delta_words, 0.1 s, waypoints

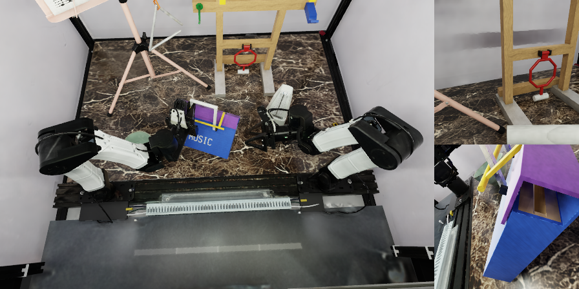R 109 787 358, -97 26 1, 16 57 80, 74. L -92 685 427, 32 -2 95, 95 0 -32, 11. Camera 878, -1 92 38, 100 1 0

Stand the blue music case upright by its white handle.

R left 6 up 7 away 5 tipnear 5 cw 4 tipleft 4 open 1 L right 0 tipaway 0 close 11
